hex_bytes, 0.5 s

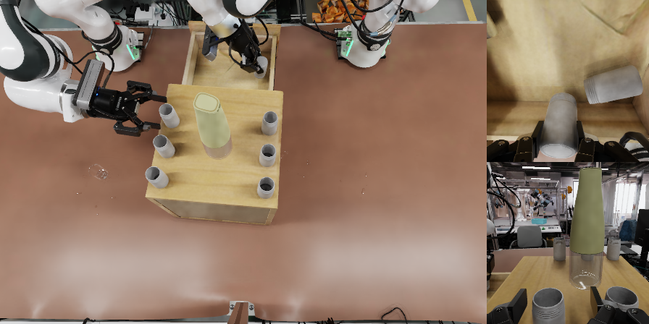R -218 644 363, 98 15 -11, -11 -3 -99, 76. L 36 753 591, 48 88 -5, 10 0 100, 41. Camera 1046, -2 94 34, 100 2 0

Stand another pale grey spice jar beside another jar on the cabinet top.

8BB82B6EA7F57E382B2588A08027B1799AAFA52FB1
